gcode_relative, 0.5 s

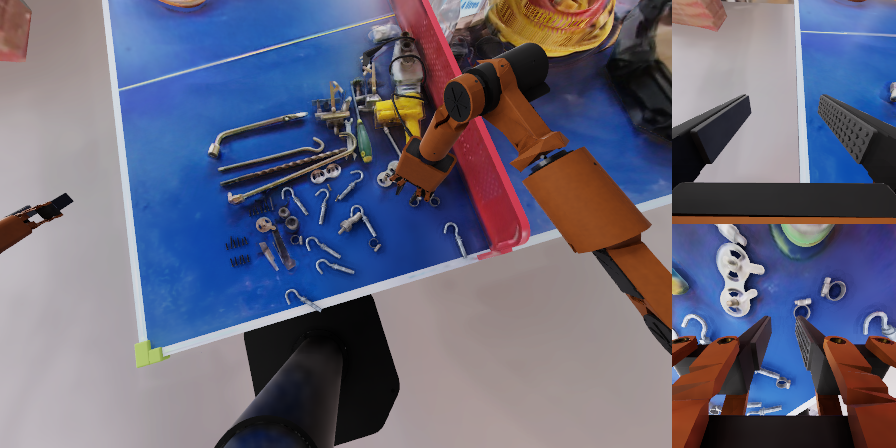R 360 -358 49, 0 0 -100, -76 -65 0, 28. L 534 384 147, 71 0 -71, 2 -100 2, 72. Base. Camera 195 -172 651, 23 -1 -97, -28 -96 -5

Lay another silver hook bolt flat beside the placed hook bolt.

T1 G91 G1 X62.4 Y127.0 Z8.1 A0.8 B-0.5 C-10.8 S27.0
T2 G91 G1 X0.2 Y-0.3 Z0.0
M100 (base) 0.0 0.0 0.2
